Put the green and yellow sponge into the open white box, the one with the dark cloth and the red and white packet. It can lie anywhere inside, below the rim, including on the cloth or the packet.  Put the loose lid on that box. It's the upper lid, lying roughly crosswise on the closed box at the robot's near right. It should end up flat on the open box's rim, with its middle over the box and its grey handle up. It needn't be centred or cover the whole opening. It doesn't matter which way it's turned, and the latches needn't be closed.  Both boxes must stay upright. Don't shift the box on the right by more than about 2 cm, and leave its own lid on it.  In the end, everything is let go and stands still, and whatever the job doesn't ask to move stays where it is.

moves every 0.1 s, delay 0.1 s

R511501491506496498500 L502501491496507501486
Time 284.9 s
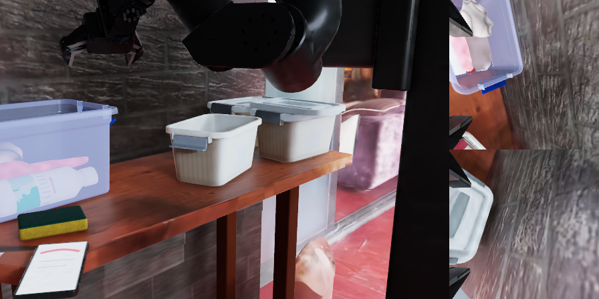C514 R528514610427559535545502589107e612509533 L438515475459559569586501550107e520504394

R523501481513492496500 L504502482492513503486
R531506476514492494500 L502505475489514504490
R532509475513492493500 L503506475488515503500
R532509475514491493500 L502507474488515503500
R533509475514491493500 L502507474489514503500
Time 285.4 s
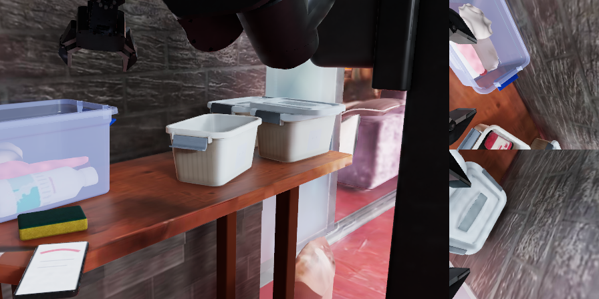C514 R538513601425554538531478592107e629505521 L440515467473567569596512526093e515494380

R533511475513492493500e550470464 L502509474489514503500
R533510475513492493500e547465466 L501509475489515503500
R533511474513491492500 L501510475489515503500
R533511475513492492500 L501510475489514503500
R533512475513492493500 L501512476489514503500
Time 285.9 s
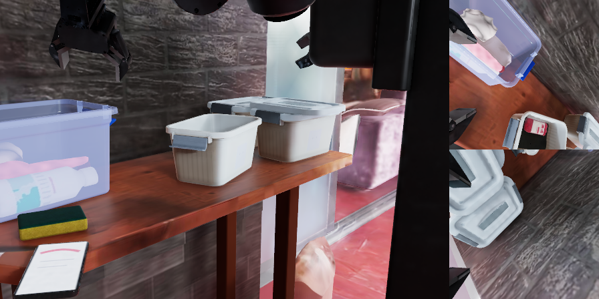C514 R552514589424550541513450586107e651490503 L441518456487578561598520495093e512480368

R533512475513492493500 L500512477489515503500
R534513476512493493500e528452481 L500514477489515502500
R533512476512492493500e525451487 L499514478489514503500
R532514474513491492500 L498515479489514503500
R532513475513492493500 L499515481489515503500
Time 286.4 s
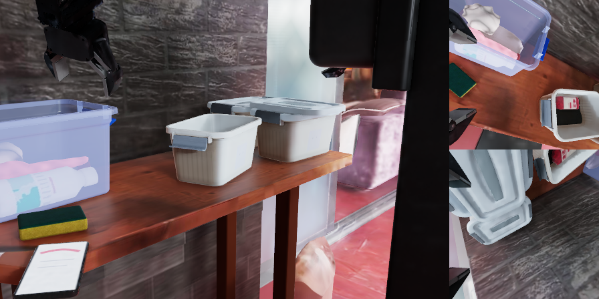C514 R568518576422546542493426567107e663468491 L442525444498589546590522461093e507469363

R532513476512492493500e511462491 L498517482489515503500
R532512477513492493500e511463495 L497518483490515503500
R531513475513491493500 L497519484490515502500
R531513476513491493500 L498520484489515502500
R530513478513492494500 L498520486489515502500
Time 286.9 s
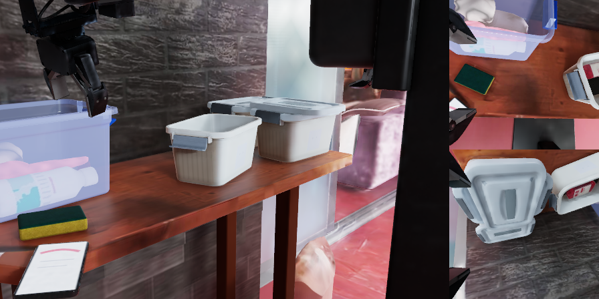C514 R580522565419543541477414545107e667454486 L440533437502595530575519437093e499463362

R530512479513493494500e503476496 L498521488489515502500
R529513479513493494500e504475499 L496521489490516503500
R528515475512491493500 L496521490490516503500
R517510486506495496500 L496522490489515502500
R506504496 L496522492489515502500
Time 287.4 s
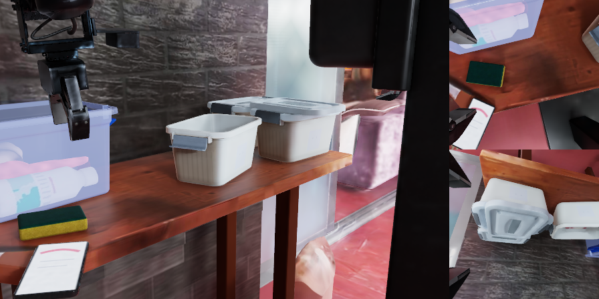C514 R594528555418541539464409518107e667445483 L438543432502599511553508415093e488457364

Re505490511 L496521493494509501500
Re506488514 L497519495498503500500
R500501496 L496517495
R500500498 L496513497
L497510497
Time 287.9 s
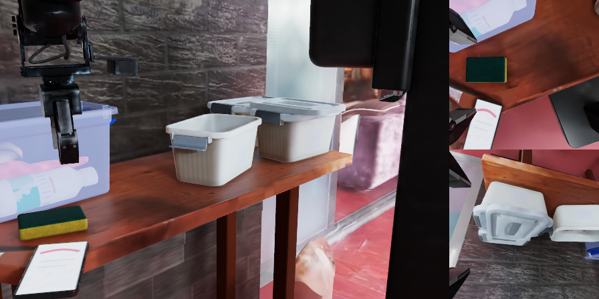C514 R595528554418541539463409518107e669442486 L435552430501600504543503410093e479453369

Re503494507 L497508498
Re504493509 L497507498
R500501497 L498506498
R500500498 L498506499499501500500
L498506499
